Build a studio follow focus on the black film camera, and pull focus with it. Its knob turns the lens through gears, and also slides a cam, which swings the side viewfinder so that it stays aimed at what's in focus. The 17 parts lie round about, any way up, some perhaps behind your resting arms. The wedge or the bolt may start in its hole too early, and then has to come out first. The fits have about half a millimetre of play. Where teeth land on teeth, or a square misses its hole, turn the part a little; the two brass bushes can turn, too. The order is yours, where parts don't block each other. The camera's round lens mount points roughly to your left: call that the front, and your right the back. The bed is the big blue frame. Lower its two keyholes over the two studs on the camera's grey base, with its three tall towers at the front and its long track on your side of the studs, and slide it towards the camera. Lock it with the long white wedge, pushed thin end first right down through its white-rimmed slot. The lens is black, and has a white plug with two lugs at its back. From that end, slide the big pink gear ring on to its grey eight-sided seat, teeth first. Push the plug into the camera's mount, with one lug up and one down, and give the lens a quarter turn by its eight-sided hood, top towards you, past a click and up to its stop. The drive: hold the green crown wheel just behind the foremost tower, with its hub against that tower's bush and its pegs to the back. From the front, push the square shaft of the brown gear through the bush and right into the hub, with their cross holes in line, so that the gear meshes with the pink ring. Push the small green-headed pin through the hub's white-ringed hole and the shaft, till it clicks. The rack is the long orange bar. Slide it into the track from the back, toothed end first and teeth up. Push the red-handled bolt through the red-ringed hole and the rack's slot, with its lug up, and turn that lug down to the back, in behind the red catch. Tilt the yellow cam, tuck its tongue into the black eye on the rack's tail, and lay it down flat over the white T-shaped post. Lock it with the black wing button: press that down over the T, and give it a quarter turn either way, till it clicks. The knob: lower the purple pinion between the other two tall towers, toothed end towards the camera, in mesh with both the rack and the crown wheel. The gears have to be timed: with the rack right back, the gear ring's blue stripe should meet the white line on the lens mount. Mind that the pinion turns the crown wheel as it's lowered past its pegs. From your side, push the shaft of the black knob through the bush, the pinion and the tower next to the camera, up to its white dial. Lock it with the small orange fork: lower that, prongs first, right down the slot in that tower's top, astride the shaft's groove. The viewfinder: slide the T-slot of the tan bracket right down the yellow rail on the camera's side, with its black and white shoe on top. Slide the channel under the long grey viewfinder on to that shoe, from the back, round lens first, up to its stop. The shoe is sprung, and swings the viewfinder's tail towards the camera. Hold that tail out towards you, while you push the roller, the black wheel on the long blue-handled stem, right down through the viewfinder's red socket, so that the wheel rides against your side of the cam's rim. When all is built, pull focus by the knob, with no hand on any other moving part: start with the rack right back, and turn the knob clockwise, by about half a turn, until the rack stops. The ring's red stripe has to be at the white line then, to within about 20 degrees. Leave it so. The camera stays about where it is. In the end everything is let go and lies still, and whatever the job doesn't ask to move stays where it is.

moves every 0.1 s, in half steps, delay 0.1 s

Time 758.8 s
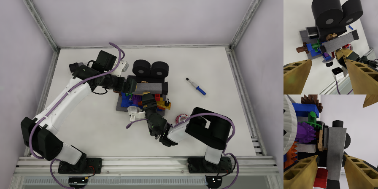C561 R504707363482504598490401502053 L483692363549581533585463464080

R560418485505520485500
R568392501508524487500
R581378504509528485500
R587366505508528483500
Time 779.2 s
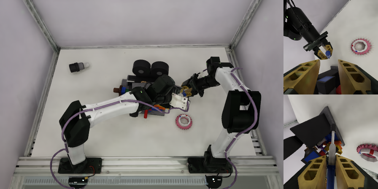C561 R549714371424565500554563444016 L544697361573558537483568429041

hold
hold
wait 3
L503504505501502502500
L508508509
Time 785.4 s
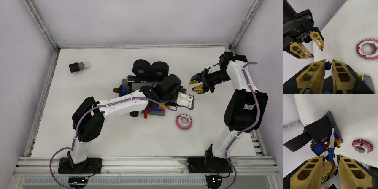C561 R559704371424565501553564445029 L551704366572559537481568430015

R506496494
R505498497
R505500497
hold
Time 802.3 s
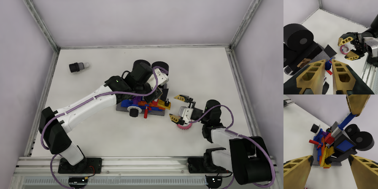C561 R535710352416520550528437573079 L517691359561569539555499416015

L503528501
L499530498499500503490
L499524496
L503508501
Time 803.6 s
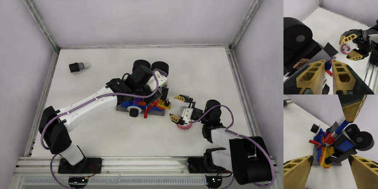C561 R535710352416520550528437573079 L517696360561570539555498416015

L504500502503500498490
L505500504
L505508504
L504512502
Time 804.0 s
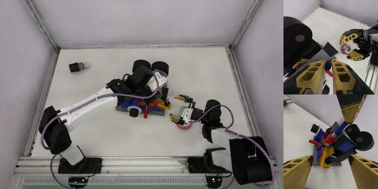C561 R535710352416520550528437573079 L517696360561569539555499417015

L500520500
L499520498500502500490
L499512498498502501490
L499506498
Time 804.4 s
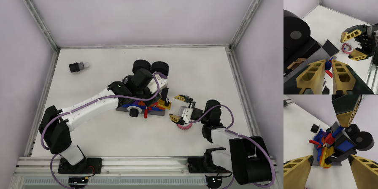C561 R535710352416520550528437573079 L517700360560570539555499417015

L495510496498500504490
L494516494
L494518494496500505490
L493520493494500506490
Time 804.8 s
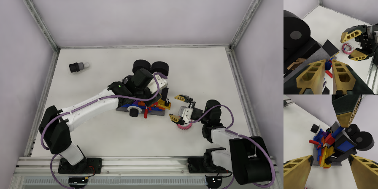C561 R535710352416520550528437573079 L517700360560569540555499417015

L492522491493502507490
L492520491493502507490
L492522491493502507490
L492520491493502507490
L492522491493502507490
L492522491493502507490
L492520491493502507490
L492520491493502507490
L492520491494502506490
L492520491494502506490
L493518493494502506490
L493518493494500506490
L494516494496500505490
L494516494496500505490
L494516494496500505490
L494516494496500505490
L494516494496500505490
L494516494496500505490
L494516494496500505490
L494516494496500505490
L494516494496500505490
L494516494496500505490
L496510501498496504490
L495504508498492501490
L497502514500484500490
L499500520501476502490
L503500519501478502490
L508500519501480502490
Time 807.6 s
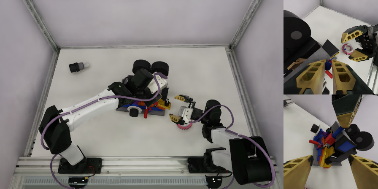C561 R535710352416520550528437573079 L517700361560569541557500418015

L505500516501484502514
L503500512501486502514
L502498511502488499512
L510464522511488488500
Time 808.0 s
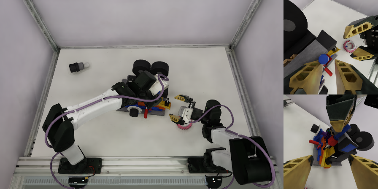C561 R535710352416520550528437573079 L516705359554574539560499420027

L510462522511490488500
L510462522512490490500
L500462514510490493500
L490462507507492496500
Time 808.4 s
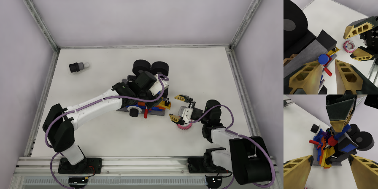C561 R535710352416520550528437573079 L516705359554575540561499421027

L470448491502492496500
L450434475495490496500
L426410481489482490518
L413386499486472483518
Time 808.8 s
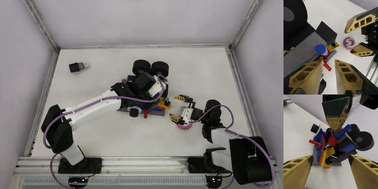C561 R535710352416520550528437573079 L512706356549579537563497423032

L404374517485462477529
L400368529484456475521
L423376528491462472530
L447388525498470471520
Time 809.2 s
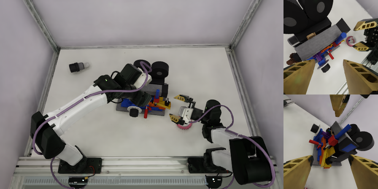C561 R535710352416520550528437573079 L497696356544582536577487437069

L466400525505476471510
L470400531509476470500
L471412555508468468500
L470422575508460464500
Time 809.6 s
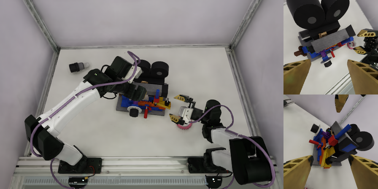C561 R535710352416520550528437573079 L490691359542583537584479450084

L471436583506458465500
L480448582507462467500
L490452580509468470500
L503446567514480474500
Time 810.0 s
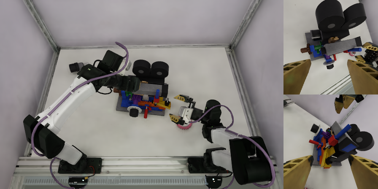C561 R535710352416520550528437573079 L484691366540583540591470471084

L503442563518482476500
L503438560520484475500
L501436564522484476500
L500440562521486477500
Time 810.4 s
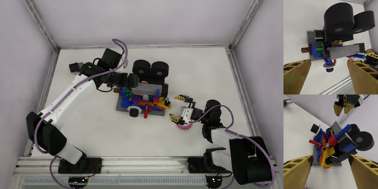C561 R535710352416520550528437573079 L482693369538583541592466481084

L502440558522488479500
L501442557520488480500
L503440556523490480500
L501442557521490481500
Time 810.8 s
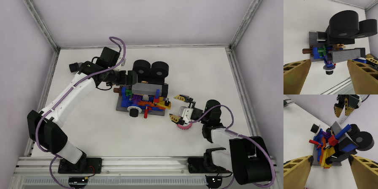C561 R535710352416520550528437573079 L481694372538583542592464488084

L503440553524492482500
L506438549524494482500
L508434545525496484500
L508436542523498485500
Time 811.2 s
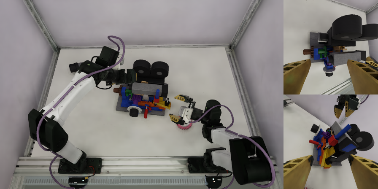C561 R535710352416520550528437573079 L481695374538582542592462491084

L507436541525498486500
L507436541525498486500
L507442536523498488500
L506456527518500491500
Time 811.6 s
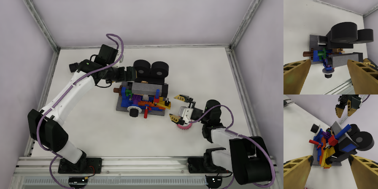C561 R535710352416520550528437573079 L481692376539580546591460491084

L504472514512500492500
L503482505507500496500
L500490500
L499492498
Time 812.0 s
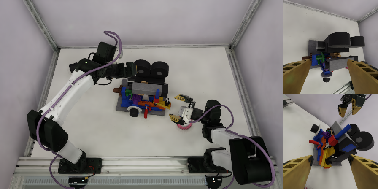C561 R535710352416520550528437573079 L482688380542576550590458489084

L498494497
L498494497
L498494497
L498494497
L498494497
L499498498
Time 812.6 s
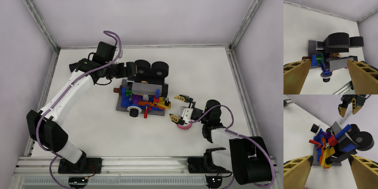C561 R535710352416520550528437573079 L482688380542575551590457489084

L499500498
hold
L483512521495488496500
L466522546491474489500
L467524545491474489500
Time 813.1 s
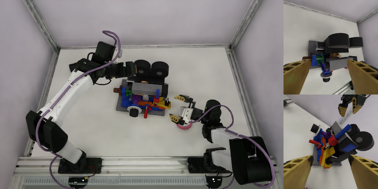C561 R535710352416520550528437573079 L481687380542575552589456491084

L467534555487470487500
L469548558484468486500
L474552552485474488500
L466554558484470486500
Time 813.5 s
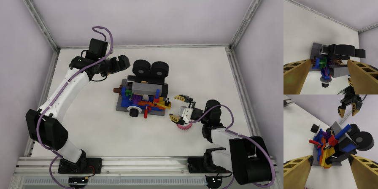C561 R535710352416520550528437573079 L474688388538574556586450507084

L462554558485468484500
L468554550484472486500
L460560552484470486500
L457560552483468485500
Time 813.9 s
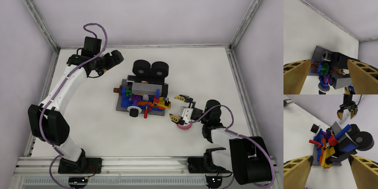C561 R535710352416520550528437573079 L467691395534573559580445522084

L463558546484474486500
L455564548483470485500
L452564548484468482500
L459558543486472485500
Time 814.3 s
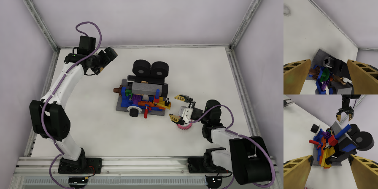C561 R535710352416520550528437573079 L460695401530574560571440537084

L452562543485470484500
L447566544484470482500
L455564537485474484500
L447566537486470483500
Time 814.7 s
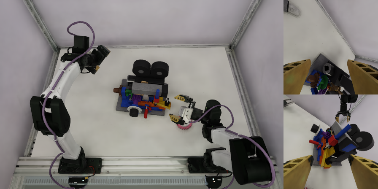C561 R535710352416520550528437573079 L452699407527574562559437550084

L445566536485468481500
L451564532486472483500
L443576530484470482500
L440578529485470481500
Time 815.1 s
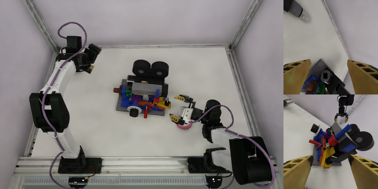C561 R535710352416520550528437573079 L443702413523574564545434560084

L450572525486474483500
L443578523485472481500
L439582520484470479500
L446580516484472482500
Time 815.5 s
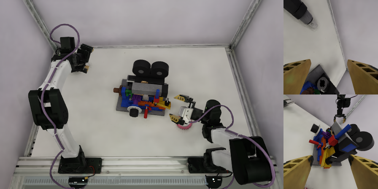C561 R535710352416520550528437573079 L433706417519573566529432567084

L438584514482470480500
L437586513483470478500
L443582511484472479500
L437582510486470478500
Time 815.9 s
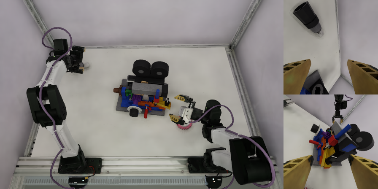C561 R535710352416520550528437573079 L423711420515574566512432573084

L436582508486470478500
L444580505487474480500
L445582500487474480500
L454578499488476482500
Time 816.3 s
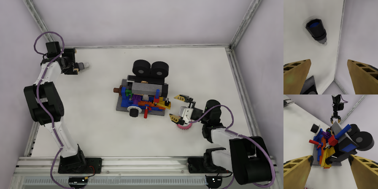C561 R535710352416520550528437573079 L412715422511574567495434575084

L460576497487480484500
L465580494486482485500
L473580491484486486500
L482576490485490488500
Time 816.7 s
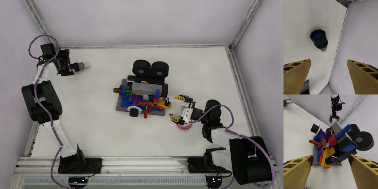C561 R535710352416520550528437573079 L405717423508573568483434573084

L486572490486494490500
L488570489487496492500
L488572489486496493500
L487574487486496493500
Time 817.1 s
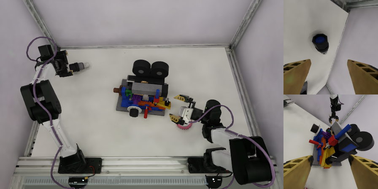C561 R535710352416520550528437573079 L401719423508573568478435573084

L490576488484496494500
L494572487486496493500
L498568489486498493500
L502564489487498494500
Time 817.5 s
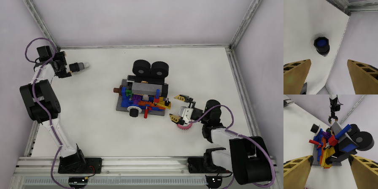C561 R535710352416520550528437573079 L399720423507574567476436573084

L502564489487498494500
L502564489487500494500
L504564488487500494500
L504558488487500494500
